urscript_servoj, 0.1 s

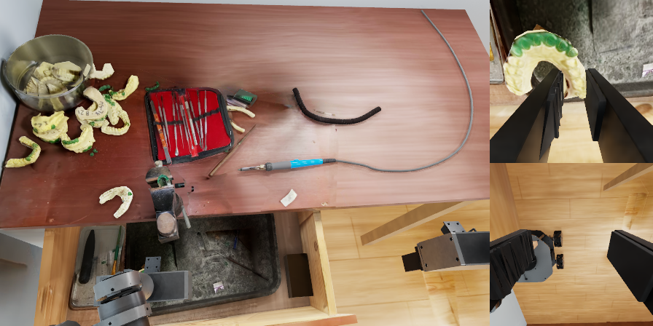R joints 128 -59 -64 -102 42 147 18, 347 -457 56, 1 0 -100, -3 -100 0, 72. L joints 32 115 -56 -68 -25 109 -72, 346 46 -83, 4 -1 -100, -1 -100 1, 19. Camera 298 -62 623, 41 -11 -90, -8 -99 9
servoj([2.2332, -1.0323, -1.1221, -1.7757, 0.7325, 2.5579, 0.3156]) # right
rq_move(0) # right
servoj([0.5562, 2.0033, -0.9806, -1.1931, -0.4328, 1.9047, -1.2604]) # left
rq_move(188) # left

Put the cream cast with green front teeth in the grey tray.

servoj([0.5664, 1.9863, -0.9018, -1.0812, -0.4735, 1.7687, -1.2576]) # left
rq_move(204) # left
